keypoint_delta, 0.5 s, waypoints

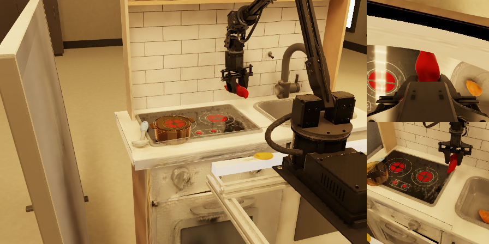R 148 309 947, 6 100 -5, 87 -3 49, 25. Camera 442, 0 40 92, 100 -1 0

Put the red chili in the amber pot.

R369495397596483475550481489
